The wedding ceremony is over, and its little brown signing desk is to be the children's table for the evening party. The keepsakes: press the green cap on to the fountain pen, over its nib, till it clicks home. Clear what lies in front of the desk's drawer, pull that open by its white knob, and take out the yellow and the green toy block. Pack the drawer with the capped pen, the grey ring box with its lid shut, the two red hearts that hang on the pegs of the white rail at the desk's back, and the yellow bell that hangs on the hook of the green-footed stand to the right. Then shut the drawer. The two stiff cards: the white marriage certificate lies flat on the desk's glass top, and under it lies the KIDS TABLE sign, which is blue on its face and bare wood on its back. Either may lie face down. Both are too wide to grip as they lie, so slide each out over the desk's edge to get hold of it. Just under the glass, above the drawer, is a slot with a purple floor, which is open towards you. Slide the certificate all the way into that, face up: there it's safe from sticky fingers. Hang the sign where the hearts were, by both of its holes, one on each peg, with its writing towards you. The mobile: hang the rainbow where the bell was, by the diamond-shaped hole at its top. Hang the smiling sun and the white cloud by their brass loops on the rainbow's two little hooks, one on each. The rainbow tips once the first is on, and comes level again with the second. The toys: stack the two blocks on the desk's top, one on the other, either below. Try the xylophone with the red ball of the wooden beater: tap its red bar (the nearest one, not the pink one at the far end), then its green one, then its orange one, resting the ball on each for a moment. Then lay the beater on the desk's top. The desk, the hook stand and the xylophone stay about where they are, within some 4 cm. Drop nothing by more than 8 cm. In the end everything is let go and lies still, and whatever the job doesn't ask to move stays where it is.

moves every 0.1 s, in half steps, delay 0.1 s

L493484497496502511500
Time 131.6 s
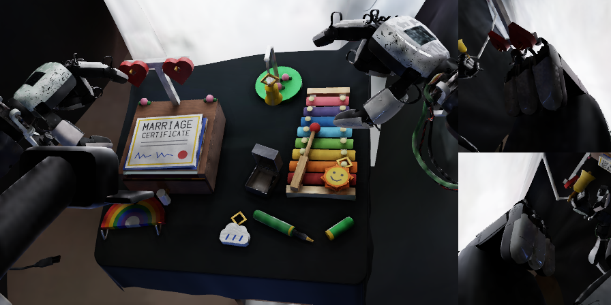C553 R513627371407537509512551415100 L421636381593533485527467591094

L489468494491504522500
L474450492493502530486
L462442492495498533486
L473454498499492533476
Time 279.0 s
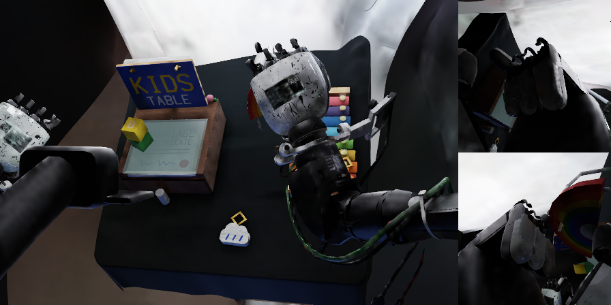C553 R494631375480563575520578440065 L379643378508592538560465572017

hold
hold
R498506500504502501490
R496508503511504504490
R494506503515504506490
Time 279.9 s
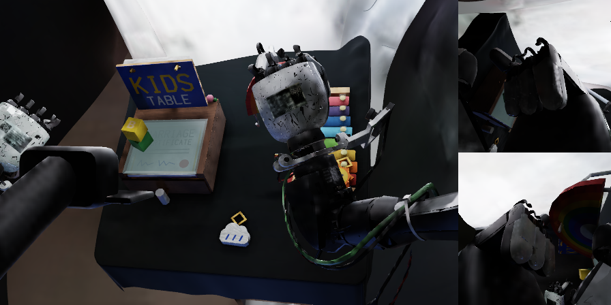C553 R494631376480554582515584449067 L379643378508592538560465572017

R496502499498500500510
R498500498500500500508
R498500498500500500506
R498500498500500500505
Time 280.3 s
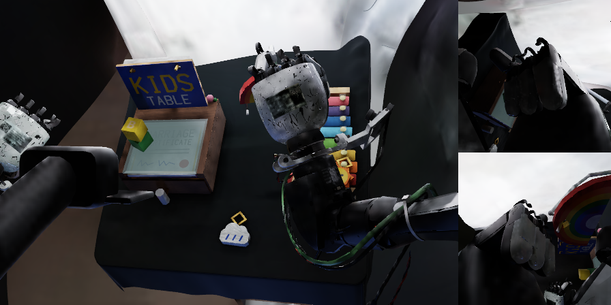C553 R494631376480554582515584448074 L379643378508592538560465572017

R498500498500500500505
R504486477500500500505
R511472456500500500505
R526466437492500499505
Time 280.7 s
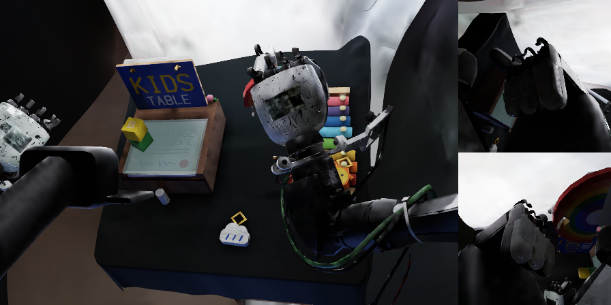C553 R494631374480554582515584448074 L379643378508592538560465572017

R545468430485502496505
R566504420464506488500
R581538414444508479500
R565580428433508477494
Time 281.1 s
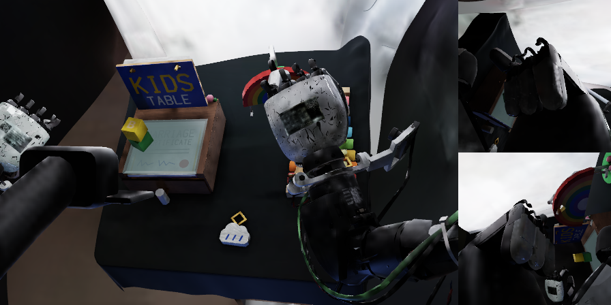C553 R500631360482569570517573433074 L379643378508592538560465572017

R544602448433508475494
R519614466428500480495
R503612479427496486500
R508580513444498493500
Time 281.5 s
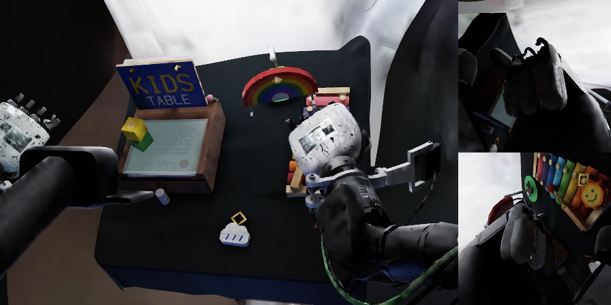C553 R509653349500596527524527407073 L379643378508592538560465572017

R509554541460502503500
R508530549476502504500
R506516548487504506500
R501508528495502505500
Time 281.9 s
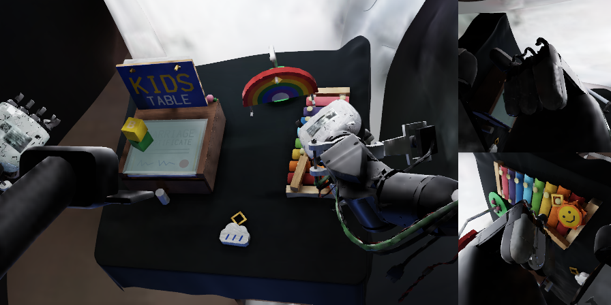C553 R513663354502600502523501403072 L379643378508592538560465572017

R496502513
R496500503
hold
hold
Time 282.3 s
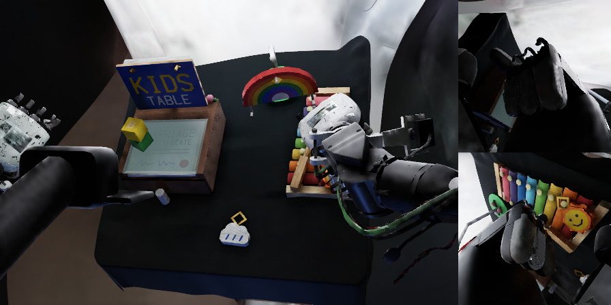C553 R512663357500600500522500403072 L379643378508592538560465572017

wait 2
R500506500
R500512498
R500516498
R501512496
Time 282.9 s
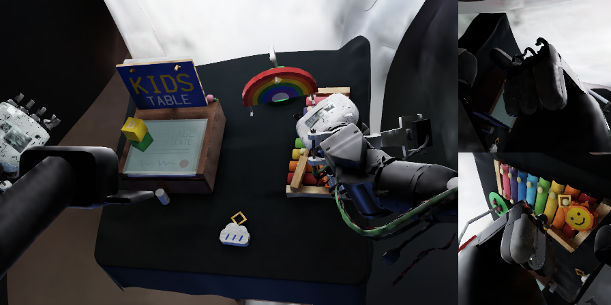C553 R511664357499600501523501403072 L379643378508592538560465572017

R502512498
R502514500
R502516500
R502516500
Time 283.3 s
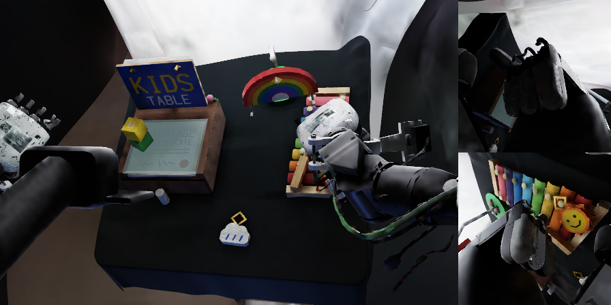C553 R511666357499600501523501403072 L379643378508592538560465572017

R502516500
R502516500
R502518500
R502516500
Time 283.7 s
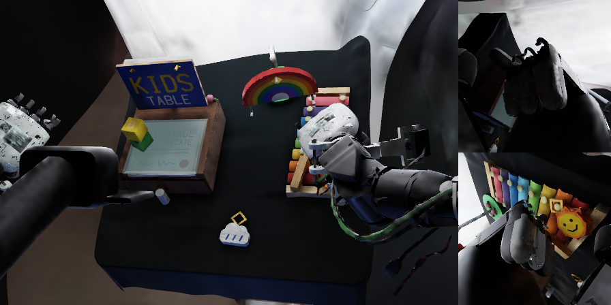C553 R511669357499600501523501403072 L379643378508592538560465572017

R502516500
R500500500
R500500500500500500500
hold
